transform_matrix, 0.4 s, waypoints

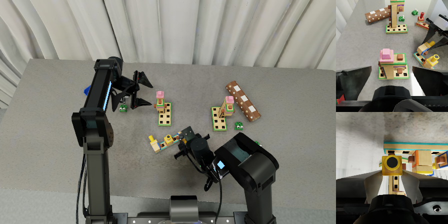R 343 -26 66, 71 40 -58, -50 87 -1, 31. L 494 117 190, -2 -74 -67, -100 4 -2, 83. Camera 55 30 936, 43 1 -90, -1 -100 -2
right matrix: -0.500 -0.497 0.709 0.343 -0.299 0.868 0.397 -0.026 -0.813 -0.013 -0.583 0.066; gripper: 0.031
left matrix: -0.044 -0.999 -0.015 0.494 -0.672 0.041 -0.739 0.117 0.739 -0.022 -0.673 0.190; gripper: 0.083

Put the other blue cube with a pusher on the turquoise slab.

right matrix: -0.457 -0.476 0.751 0.349 -0.242 0.879 0.410 -0.022 -0.856 0.005 -0.517 0.065; gripper: 0.000
left matrix: -0.016 -1.000 -0.021 0.491 -0.668 0.026 -0.744 0.116 0.744 0.002 -0.668 0.184; gripper: 0.084
